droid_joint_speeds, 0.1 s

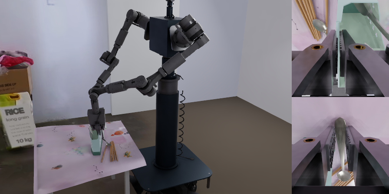R joints -63 93 62 -34 66 48 84, 439 -131 19, -4 43 -90, -100 -10 0, 12. L joints 32 103 -44 -32 -71 61 -108, 492 51 145, -13 -42 -90, 96 -29 -1, 2. Torso joints 77. Base. Head 0 60. Camera 814 1652 967, -35 -87 -34, -93 37 0

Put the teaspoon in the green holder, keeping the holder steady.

[0.00, 0.00, 0.01, 0.01, 0.00, 0.00, -0.01, 1.00, 0.00, 0.00, 0.00, 0.00, 0.00, 0.00, 0.00, 1.00, 0.000, 0.000, 0.000, 0.00, 0.00, 0.00]
